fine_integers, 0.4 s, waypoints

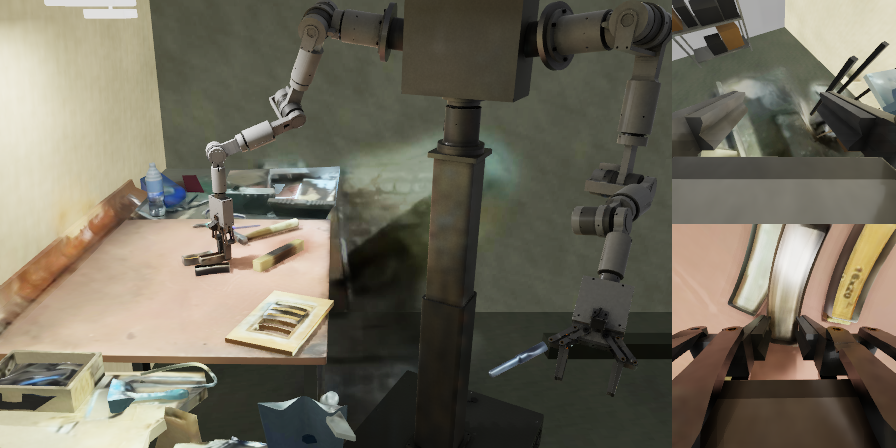R 256 -754 49, -1 0 -100, -30 -95 0, 28. L 694 485 219, 74 0 -67, 2 -100 2, 74. Base. Head -17 60. Camera 1685 570 852, -80 -49 -34, -52 85 0
25555,-75390,4911,-31025,4791,87,2789,69443,48503,21930,28670,383,12654,7420,0,0,0,-2996,10485

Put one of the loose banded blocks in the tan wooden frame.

26609,-74363,10156,-31261,3309,104,2254,69434,48511,21933,28653,388,12664,7420,-8,2,-4,-2976,10468
